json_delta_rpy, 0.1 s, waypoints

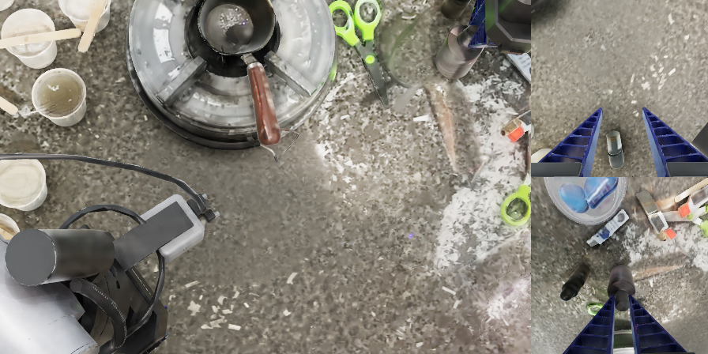R 507 -273 94, 0 1 -100, -100 7 0, 20. L 251 66 51, 20 -30 -93, -80 -60 2, 52. Camera 146 3 870, 26 -7 -96, -1 -100 6

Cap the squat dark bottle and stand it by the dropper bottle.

{"right": {"position": {"x": 6.1, "y": -7.2, "z": -12.6}, "rotation": {"roll": -0.5, "pitch": 0.0, "yaw": -2.0}, "grip": 0.00}, "left": {"position": {"x": -1.4, "y": 11.5, "z": 6.3}, "rotation": {"roll": 5.2, "pitch": 2.6, "yaw": 13.6}, "grip": 0.49}}
